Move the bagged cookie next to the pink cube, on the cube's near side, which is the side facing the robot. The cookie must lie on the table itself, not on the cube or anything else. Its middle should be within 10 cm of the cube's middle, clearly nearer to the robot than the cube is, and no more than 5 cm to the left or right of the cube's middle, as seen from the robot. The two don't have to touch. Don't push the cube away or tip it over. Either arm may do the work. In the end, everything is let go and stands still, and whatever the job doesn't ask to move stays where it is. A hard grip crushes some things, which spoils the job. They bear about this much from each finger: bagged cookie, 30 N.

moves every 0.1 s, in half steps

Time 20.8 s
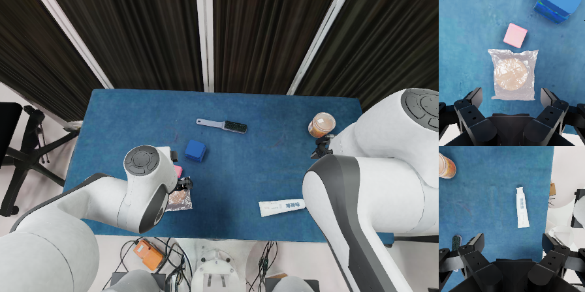C569 R563645283500600501498501400085e560562164 L464699285500600500599500512085e439553207

hold
L500498502
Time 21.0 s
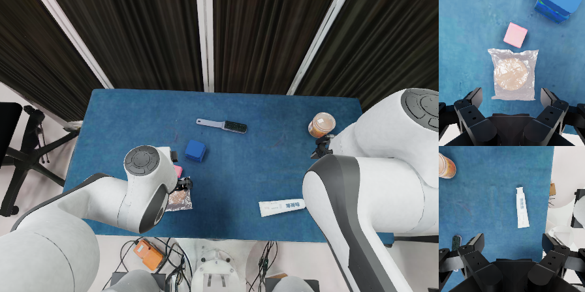C569 R563645283500600501498501400085e560562164 L464699285500600500599500512085e439553208

L500496504
L500496502
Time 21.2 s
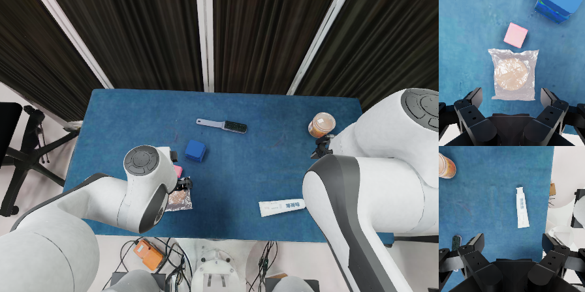C569 R563645283500600501498501400085e560562164 L464699285500600500599500512085e439553208

L500496502
hold
